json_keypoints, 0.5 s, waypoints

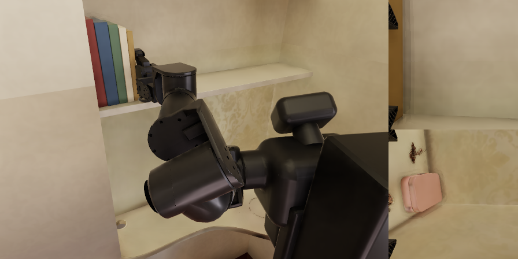R 262 -225 192, 95 13 -28, 13 -99 -2, 105. L 339 458 691, 92 39 0, 0 0 -100, 86. Camera -509 377 914, 87 -12 -48, -14 -99 0
{"right": {"points": [148.1, -241.0, 225.8, 253.8, -162.9, 193.0, 270.4, -287.0, 190.2]}, "left": {"points": [228.2, 411.8, 691.2, 338.7, 458.4, 638.2, 339.0, 458.0, 743.9]}}

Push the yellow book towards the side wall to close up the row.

{"left": {"points": [186.6, 387.5, 698.3, 298.7, 429.6, 645.1, 299.4, 429.3, 750.4]}}
